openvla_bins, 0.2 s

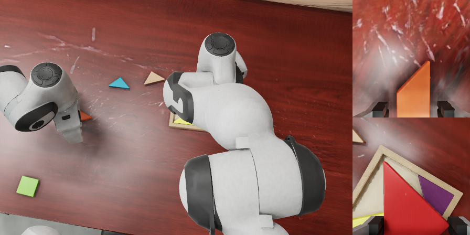R 94 -75 1256, -2 32 95, 91 -38 14, 67. L -301 -6 1285, 0 33 94, 29 90 -32, 50. Camera 1226, 0 -33 -94

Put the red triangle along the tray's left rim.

115 131 129 128 134 146 200 128 128 128 128 128 128 164
